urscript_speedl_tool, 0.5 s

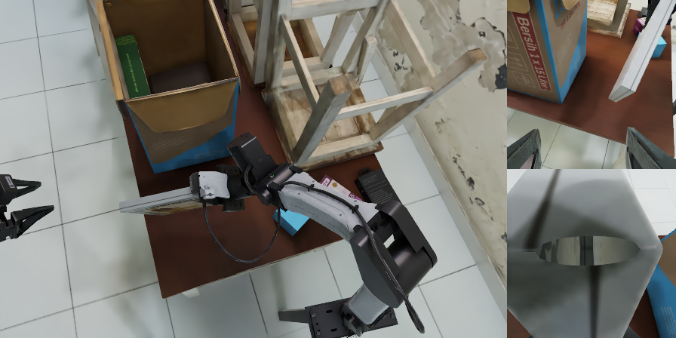R -37 804 260, -73 68 -1, -17 -16 97, 22. L -355 710 215, 72 48 51, 59 -3 -80, 58. Camera 1075, 9 92 38, 100 -10 0

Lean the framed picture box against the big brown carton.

speedl(in_tool([-0.021, 0.026, 0.039, -0.04, -0.73, -0.09]), a=5) # right
rq_move(255) # right
speedl(in_tool([0.000, 0.001, 0.001, 0.00, -0.01, -0.01]), a=5) # left
rq_move(103) # left
